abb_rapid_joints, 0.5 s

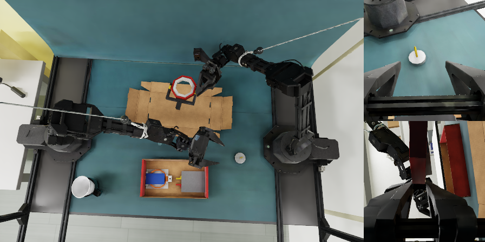R joints -52 36 3 77 103 -33, 188 -75 158, -83 56 -4, -4 -13 -99, 15. L joints -1 29 6 47 -16 -36, -47 -160 125, -21 -90 -39, -96 26 -8, 64. Camera -151 -23 1026, 24 1 -97, 5 -100 0
T_ROB_R: MoveAbsJ [-52.2,35.5,2.8,76.7,102.7,-32.6], vmax, fine, tool0;
T_ROB_R: g_MoveTo 15.3;
T_ROB_L: MoveAbsJ [-0.6,28.8,5.7,47.2,-16.2,-36.2], vmax, fine, tool0;
T_ROB_L: g_MoveTo 64.0;

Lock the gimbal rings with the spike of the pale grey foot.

T_ROB_R: MoveAbsJ [-55.5,28.5,13.6,84.6,96.1,-40.8], vmax, fine, tool0;
T_ROB_R: g_MoveTo 0.0;
T_ROB_L: MoveAbsJ [4.5,46.2,-19.1,73.3,-28.5,-61.8], vmax, fine, tool0;
T_ROB_L: g_MoveTo 64.2;
